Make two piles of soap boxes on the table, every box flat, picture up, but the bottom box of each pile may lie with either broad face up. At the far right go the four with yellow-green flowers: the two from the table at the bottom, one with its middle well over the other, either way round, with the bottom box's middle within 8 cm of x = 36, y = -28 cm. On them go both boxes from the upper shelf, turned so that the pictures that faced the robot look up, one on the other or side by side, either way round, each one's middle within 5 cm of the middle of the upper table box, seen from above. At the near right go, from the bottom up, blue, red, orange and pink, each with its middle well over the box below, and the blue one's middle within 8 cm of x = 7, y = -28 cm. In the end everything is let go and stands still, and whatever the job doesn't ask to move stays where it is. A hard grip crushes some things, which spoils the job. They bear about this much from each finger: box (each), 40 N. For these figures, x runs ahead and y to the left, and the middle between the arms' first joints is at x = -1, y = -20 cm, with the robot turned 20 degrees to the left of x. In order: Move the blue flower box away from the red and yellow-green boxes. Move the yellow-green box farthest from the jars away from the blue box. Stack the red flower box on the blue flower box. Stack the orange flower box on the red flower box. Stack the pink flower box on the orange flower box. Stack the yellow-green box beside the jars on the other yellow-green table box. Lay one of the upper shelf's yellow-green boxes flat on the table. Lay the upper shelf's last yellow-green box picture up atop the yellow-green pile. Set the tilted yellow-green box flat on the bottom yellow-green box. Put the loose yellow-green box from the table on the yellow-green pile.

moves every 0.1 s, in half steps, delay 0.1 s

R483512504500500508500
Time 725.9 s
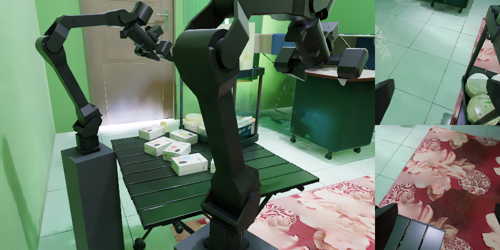C518 R588528416559563550566498425087 L481524529557560556570500429085

R465524508501498519500
R432544516501498535500
R406560522500498549500
R386574529494500556500
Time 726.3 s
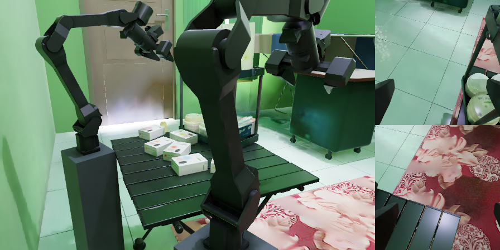C518 R578534419547572551566509426086 L481525529557560556570500429085

R380576528492500558500
R378578527484500558500
R378576525478502556500
R378576527471504550500
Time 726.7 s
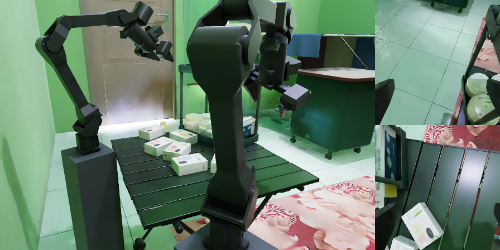C518 R554549424515589544558528424086 L481525529557560556570500429085

R378576527468504548500
R380578528459506541500
R384576529453508538500
R399578533442508533500
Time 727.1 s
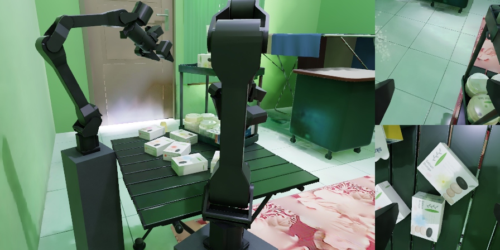C518 R533563429490597524548526416086 L481525529557560556570500429085

R415576534437508530500
R451564523454504517500
R477548511475502508500
R495530505491502504500
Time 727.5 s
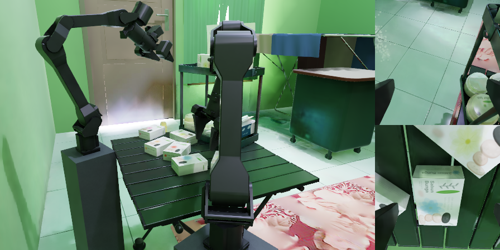C518 R516578435472595487541500409086 L481525529557560556570500429085

R498508501
hold
hold
hold
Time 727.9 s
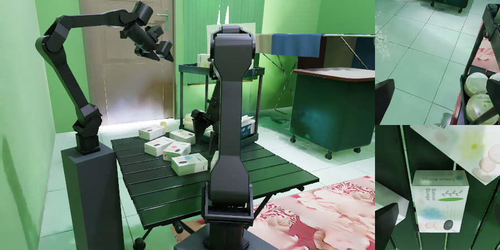C518 R515581435471594484540497409086 L481525529557560556570500429085

R489504495
R476506490
R468522486498498501500
R468534488
R479540493
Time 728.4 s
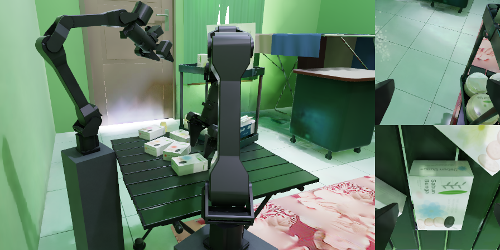C518 R511584433470594484541497409086 L481525529557560556570500429085

R486540497
R492538498
R493534496
R494518499
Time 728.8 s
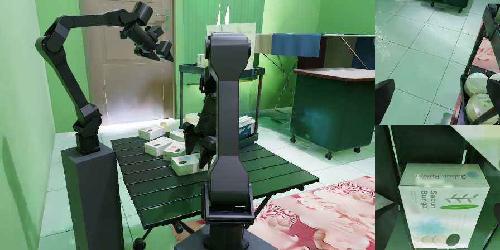C518 R508592432470594484541497409086 L481525529557560556570500429085

R498506500
hold
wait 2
R500498500500500502494
R500498500500500500494
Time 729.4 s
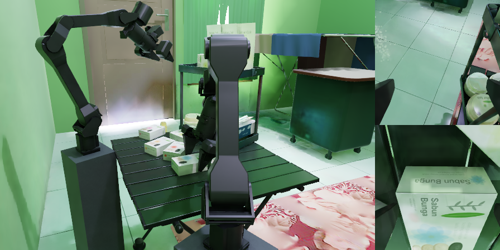C518 R508593432470594484541498409086 L481525529557560556570500429085

R500500500500500500487
R498502500500500500487
R502500500500500500487
R500502498500500500487
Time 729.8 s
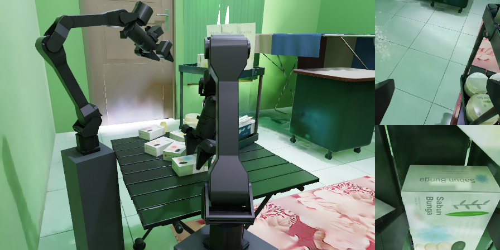C518 R507593432470594484541497409062 L481525529557560556570500429085

R500500500500500500494
R500500500500500500487
R500500500500500500487
R500498500500500500494
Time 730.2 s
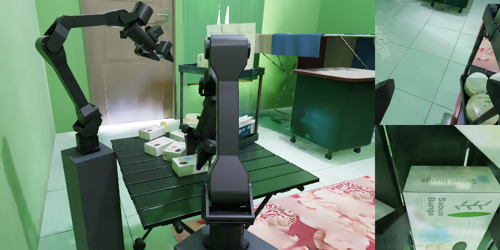C518 R508593432470594484541497409058 L481525529557560556570500429085

R500500500500500500487
R500486498500500500494
R498472500502500500494
R486460472502496500494
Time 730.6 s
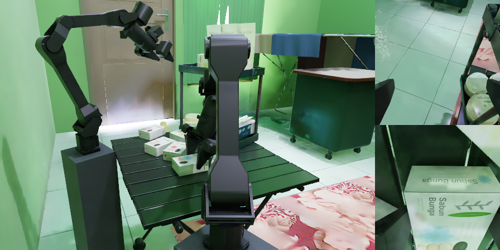C518 R508592432470594484541498409058 L481525529557560556570500429085

R477456445500492500504
R465472411498486500500
R456486394498482501500
R460504397498480500500
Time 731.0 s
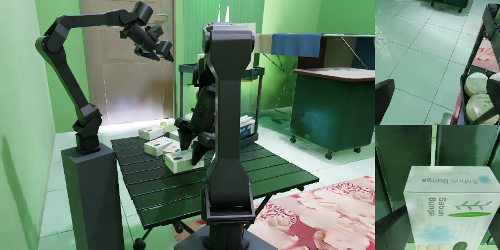C518 R502585419471594481548497412058 L481525529557560556570500429085

R464508413500482500500
R476522447500488500500
R489530477
R499520496
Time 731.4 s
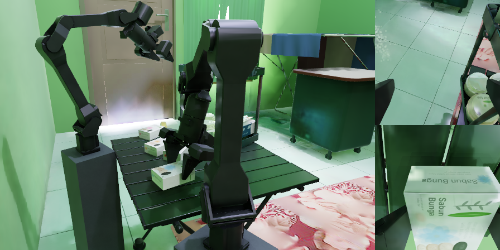C518 R496587405473594478557497418058 L481525529557560556570500429085

R499506498
hold
hold
hold
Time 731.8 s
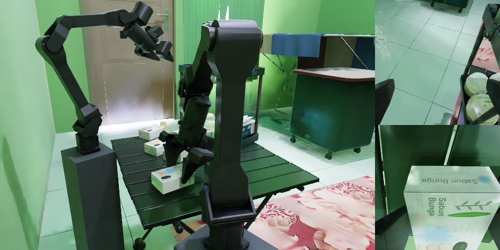C518 R496589405473594479557498418058 L481525529557560556570500429085

R498512501
R498524501
R500524502
R500518502
R500510500
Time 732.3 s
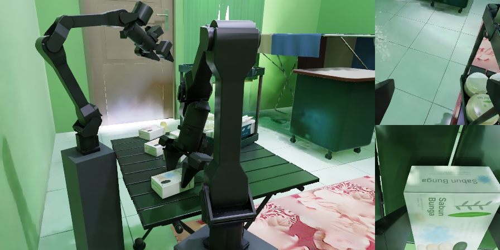C518 R496592405473594479557498418058 L481525529557560556570500429085

hold
hold
hold
R500500500500500500528
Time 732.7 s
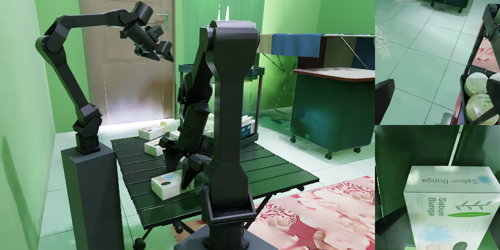C518 R496593405473594479557497418058 L481525529557560556570500429085

R500500498500500500528
R500500500500500500519
hold
hold
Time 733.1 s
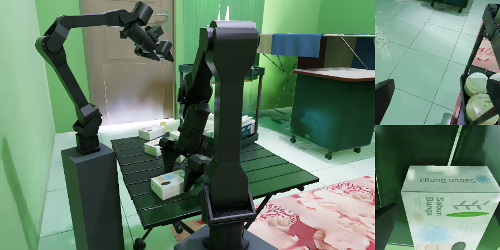C518 R496593405473594478557497418087 L481525529557560556570500429085

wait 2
R504482501
R507466504
R516436510502498499500
R523416516504496499500
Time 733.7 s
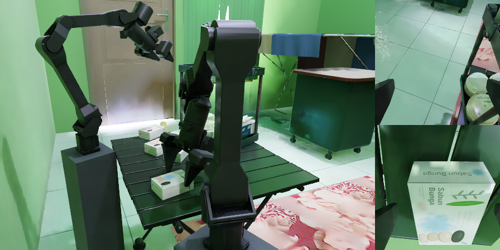C518 R497588406473594479556497417087 L481525529557560556570500429085

R556438547524476494500
R585468573541456485500
R603488590548440475500
R605494592545436470500
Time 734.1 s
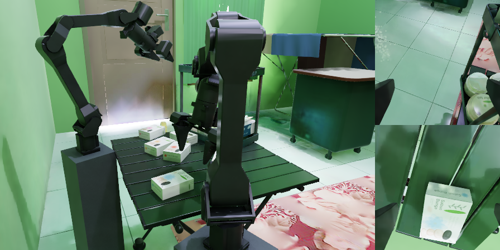C518 R509578416482598492572507431087 L481525529557560556570500429085

R600500585535438466500
R594502579528440464500
R562512557517460473500
R535524532508480484500
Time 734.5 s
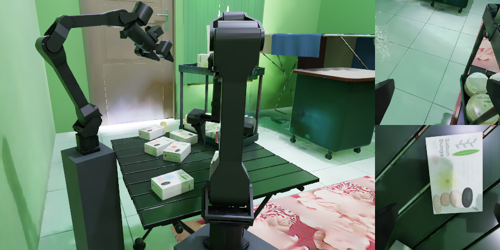C518 R528579432503599511595501468087 L481525529557560556570500429085

R512518511501492494500
R503506505
hold
hold
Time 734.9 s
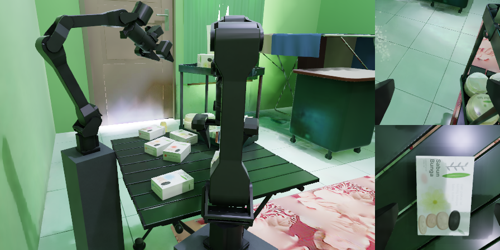C518 R531582435506599513597498475087 L481525529557560556570500429085

hold
R500514500
R500530502
R500548502
R499552504
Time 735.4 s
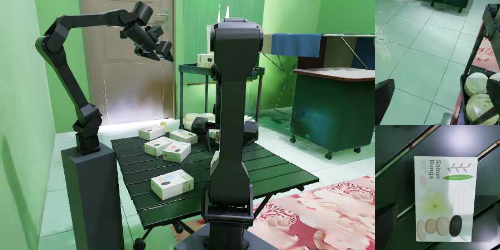C518 R531586435506599514597498475087 L481525529557560556570500429085

R500546502
R500538502
R500520502
R502506500
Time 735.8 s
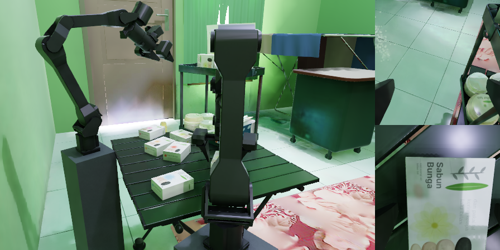C518 R531594435506599514597498475087 L481525529557560556570500429085

hold
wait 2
R500500500500502500494
R500500500500502500494
R500500500500500500487
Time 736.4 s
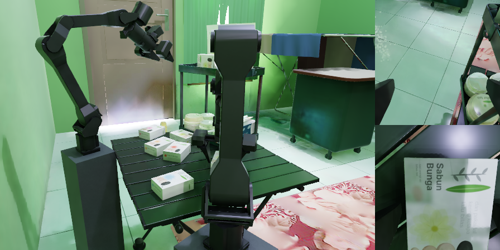C518 R531594435506599513597498474080 L481525529557560556570500429085

R500500500500500500487
R500500500500500500487
R500502498498500500487
R500500500500500500494
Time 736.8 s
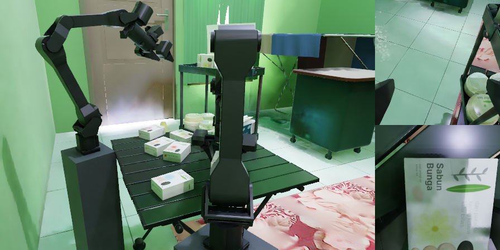C518 R531594435506599513597498474061 L481525529557560556570500429085

R500500500500500500487
R500498500500500500494
R500498500500500500494
R500500500500500500494
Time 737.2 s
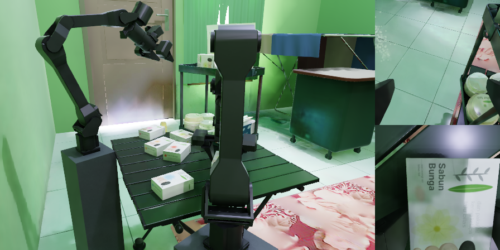C518 R531594435506599513597497474058 L481525529557560556570500429085

R504486501500500500504
R507474498
R540466496500494500500
R573468489500490498500
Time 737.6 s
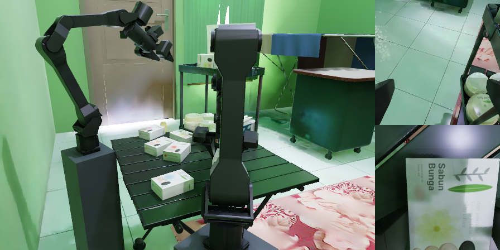C518 R533591435506599513597497474058 L481525529557560556570500429085

R600472486500488498500
R609478484500486498500
R605490483502486500500
R597500485502484499500
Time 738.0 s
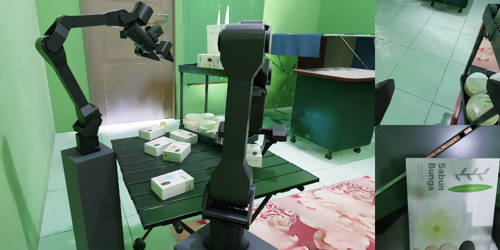C518 R552586432506599513598497483058 L481525529557560556570500429085

R558518492500490500500
R525528498
R502520500
R500506500
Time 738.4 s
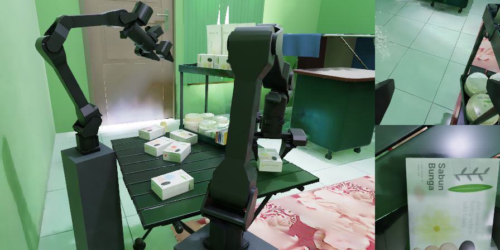C518 R563590431504599514599497489058 L481525529557560556570500429085

hold
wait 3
R498512500
R498522500
R496526499
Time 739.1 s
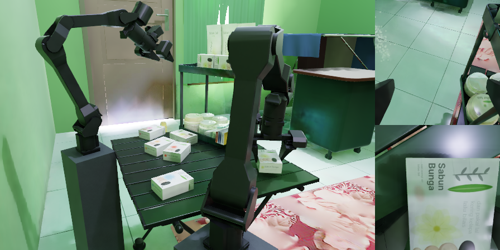C518 R563591431504599514599497489058 L481525529557560556570500429085

R498520500
R498510500
hold
hold
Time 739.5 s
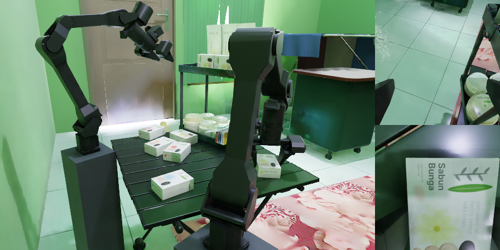C518 R562594431504599514599497489059 L481525529557560556570500429085

hold
R500500500500498498528
R500500500500500498528
R500500500500500500518
hold
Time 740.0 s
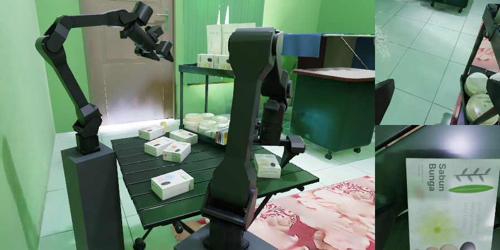C518 R562594431505599514599497489087 L481525529557560556570500429085

hold
hold
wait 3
R500482498
R499462496
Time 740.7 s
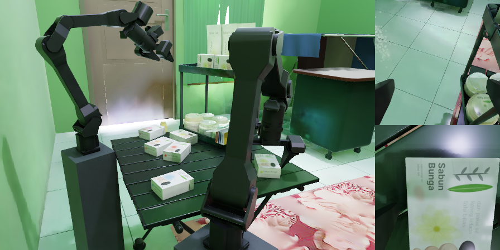C518 R562594431505599514599497489086 L481525529557560556570500429085

R491430494
R484412492
R435430506502506500500
R390460518502512500500
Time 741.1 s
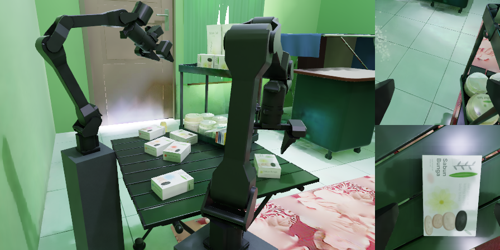C518 R559581430505599514599497488086 L481525529557560556570500429085

R366478526504514501500
R368482525503514503500
R368486527503512503500
R367486531506510501500
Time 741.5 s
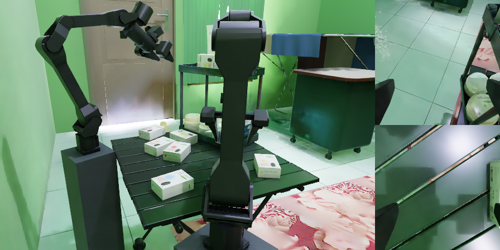C518 R533575435506599516598498480086 L481525529557560556570500429085

R366494534506514500500
R367500537507514498500
R377512539509516498500
R386520542511516499500
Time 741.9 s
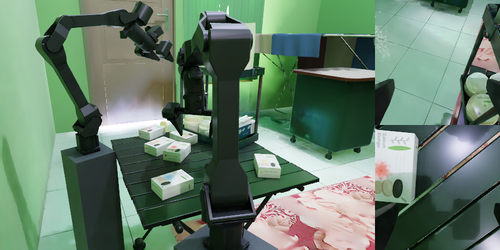C518 R507575442509598520596497471086 L481525529557560556570500429085

R426530531506512500500
R462532521504508499500
R487520509
R497506503
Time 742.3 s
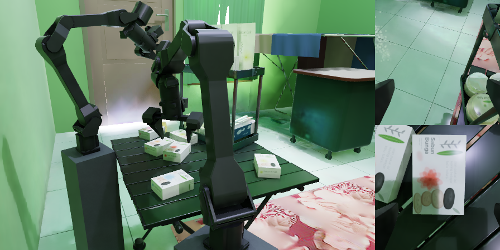C518 R493580448512597523593498464086 L481525529557560556570500429085

hold
hold
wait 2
R501514504
R502528509
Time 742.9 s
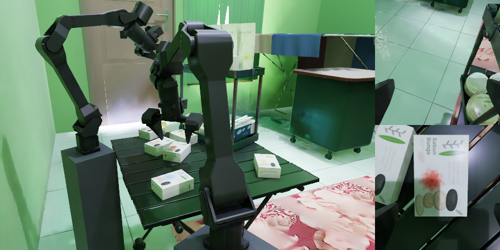C518 R493581448512596523593498463086 L481525529557560556570500429085

R504544509
R506552510
R502546507
R502538507
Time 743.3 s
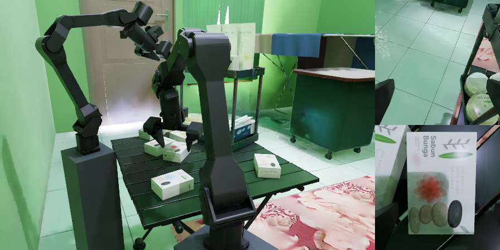C518 R494589450512596524593497463086 L481525529557560556570500429085

R501518504
R502508500
hold
hold
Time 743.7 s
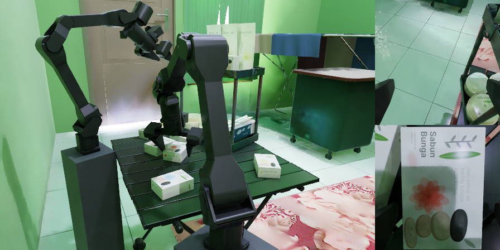C518 R494593450512596523593497463086 L481525529557560556570500429085

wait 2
R500498500500500500494
R500498500500500500494
R500500500500500500487
R500500500500500500487
R500498502502500500487
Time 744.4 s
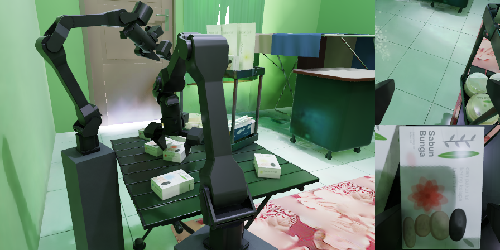C518 R494593450512597523593497463067 L481525529557560556570500429085

R500500500500500500487
R500502498500500500494
R500500500500500500487
R500500500500500500494
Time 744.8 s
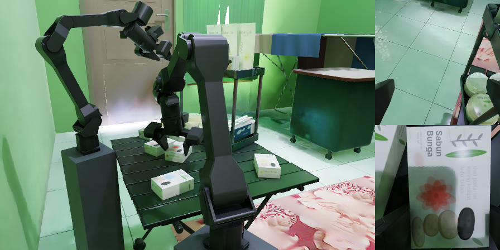C518 R494593450512596524593498463059 L481525529557560556570500429085

R500500500500500500494
R500500502500500500494
R498500501500500500504
hold
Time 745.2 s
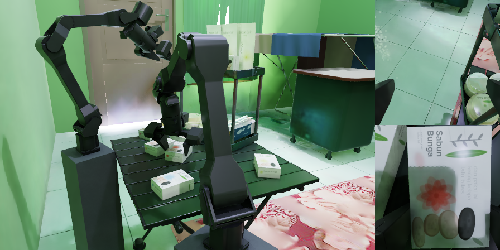C518 R494593450512596524593498463059 L481525529557560556570500429085

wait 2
R500482500
R500468500
R500440494
R499418489500504500500
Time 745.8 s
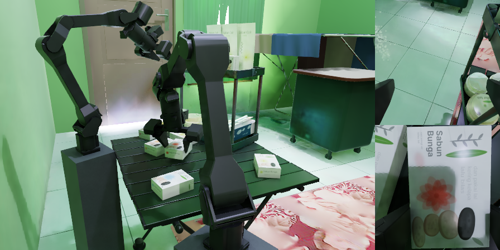C518 R494589450512597523593497463059 L481525529557560556570500429085

R495436445497524503500
R493462405495544505500
R489486378493554504500
R490494374495554503500
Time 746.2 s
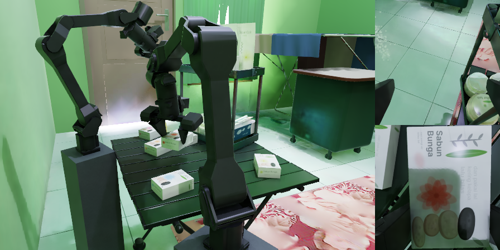C518 R493578441514597520586498450059 L481525529557560556570500429085

R490496374498550501500
R490496374498546500500
R490502384501536496500
R492510393503528497500
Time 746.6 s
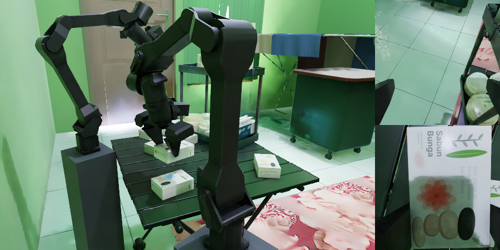C518 R490576413520597511561497421059 L481525529557560556570500429085

R496522433503516497500
R499532471500508498500
R502522492
R499508498
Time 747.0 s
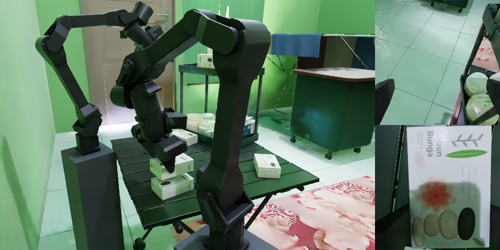C518 R489580401523597511553497415059 L481525529557560556570500429085

hold
hold
hold
hold
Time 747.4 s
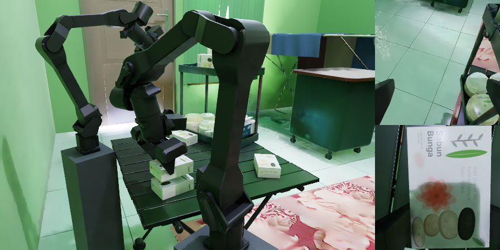C518 R489580401523597511553497415059 L481525529557560556570500429085

hold
R500512500
R500524498
R500524498
R500518500
R500510500
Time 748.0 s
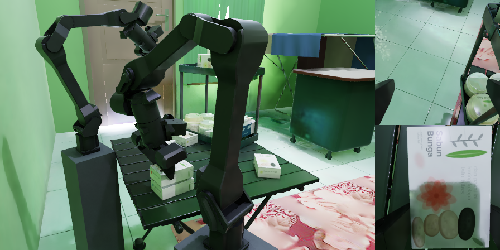C518 R489584401523597511553497415059 L481525529557560556570500429085

hold
hold
hold
hold
R500500500500500500528
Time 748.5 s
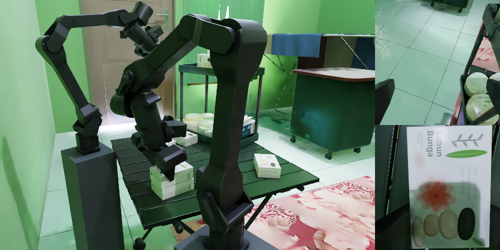C518 R489585401523597511553497415059 L481525529557560556570500429085

R500500500500500500528
R500500500500500500518
hold
hold
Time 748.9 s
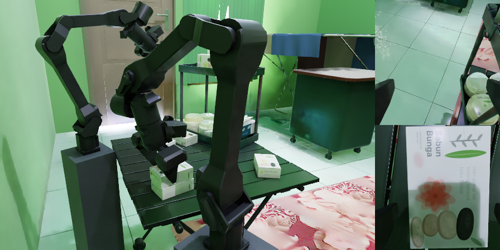C518 R489585401523597511553497415087 L481525529557560556570500429085

hold
R498482500
R495466495
R490436500
R487416501
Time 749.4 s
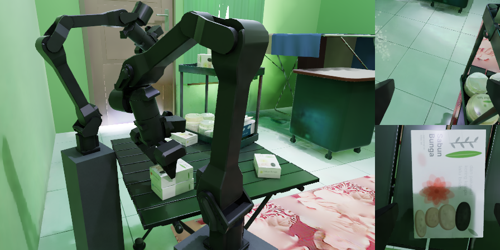C518 R488580401523597511553497415086 L481525529557560556570500429085

R483442553497500503500
R483480601495500505500
R482506630494496507500
R480508629497490505500
